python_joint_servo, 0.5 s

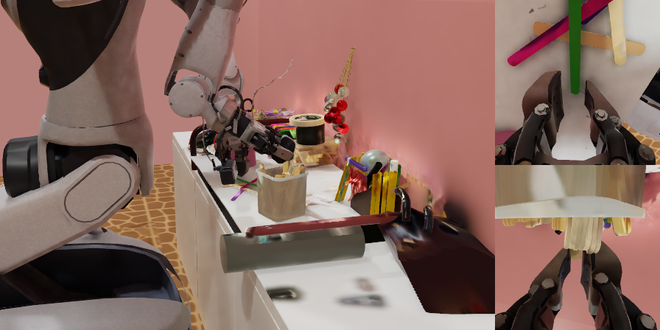R joints 12 -101 -75 -118 -57 -5 79, 401 -174 134, 82 -23 -53, 27 96 0, 9. L joints 12 -68 44 -91 9 6 -25, 339 89 12, 10 -25 -96, -94 -35 0, 21. Camera 49 -1295 466, 22 93 -29, 97 -23 0
right.servo_j([0.206, -1.762, -1.311, -2.055, -0.987, -0.092, 1.383])
right.gripper.move(0.009)
left.servo_j([0.203, -1.194, 0.765, -1.593, 0.164, 0.101, -0.433])
left.gripper.move(0.021)

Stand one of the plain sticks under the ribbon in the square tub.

right.servo_j([0.164, -1.768, -1.323, -2.022, -0.992, -0.088, 1.384])
right.gripper.move(0.021)
left.servo_j([0.206, -1.194, 0.764, -1.585, 0.164, 0.086, -0.424])
left.gripper.move(0.013)
